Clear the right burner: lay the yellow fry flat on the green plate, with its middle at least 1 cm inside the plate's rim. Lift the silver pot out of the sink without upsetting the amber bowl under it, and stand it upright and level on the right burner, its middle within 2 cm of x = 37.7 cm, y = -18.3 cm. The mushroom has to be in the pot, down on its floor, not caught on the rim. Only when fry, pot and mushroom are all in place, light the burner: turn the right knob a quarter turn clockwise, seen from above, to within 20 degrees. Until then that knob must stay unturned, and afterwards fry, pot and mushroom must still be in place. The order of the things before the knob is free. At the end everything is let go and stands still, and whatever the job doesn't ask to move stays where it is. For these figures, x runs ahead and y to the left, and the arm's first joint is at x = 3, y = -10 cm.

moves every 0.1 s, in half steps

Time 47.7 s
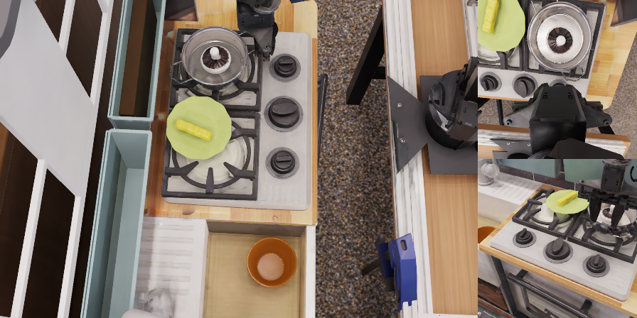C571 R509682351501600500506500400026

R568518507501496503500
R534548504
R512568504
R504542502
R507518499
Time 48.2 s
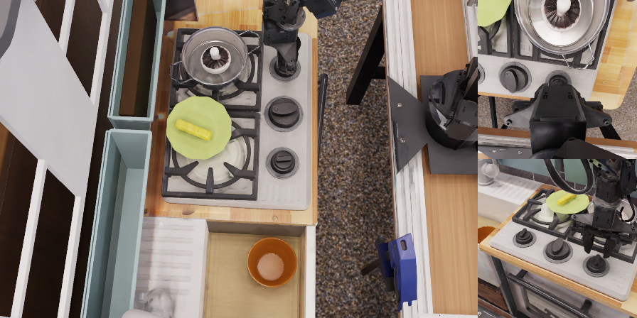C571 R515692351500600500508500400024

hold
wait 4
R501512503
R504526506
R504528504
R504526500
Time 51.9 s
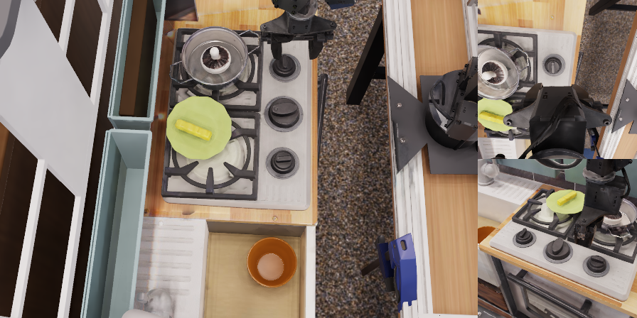C571 R518680346501600497400501498046

R492462485504496504506
R494482495504496504500
R496492500
R496494503
R496494503
R496494503
R496494503
R496494503
R497494501
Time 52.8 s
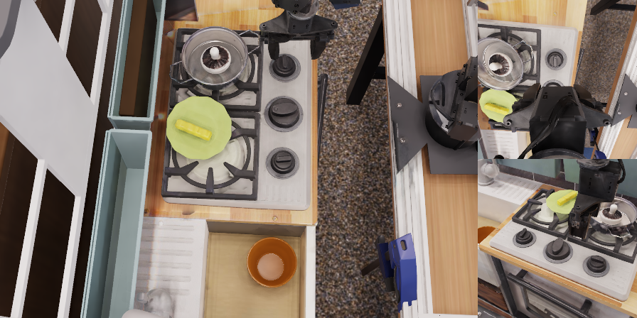C571 R517677345500600498400499497049

R497494501
hold
hold
hold
hold
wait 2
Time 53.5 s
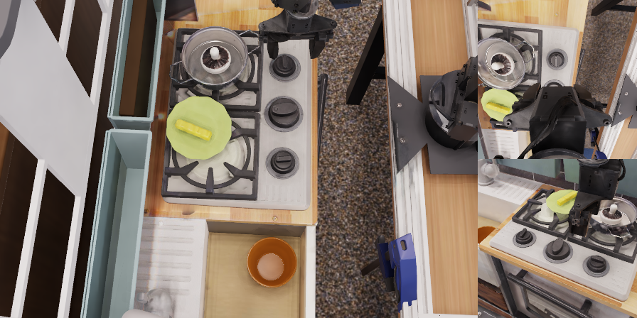C571 R517677345499600498400499497049

hold
hold
hold
hold
hold
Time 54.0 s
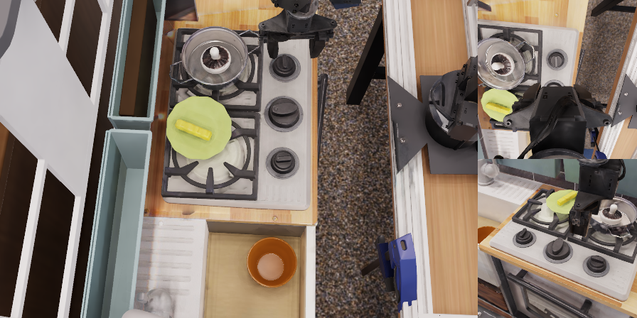C571 R517677345499600499400499496049

hold
hold
hold
hold
hold
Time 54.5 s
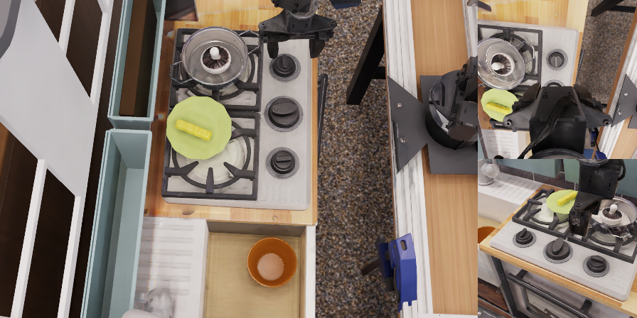C571 R517677345499600499400499496049

done
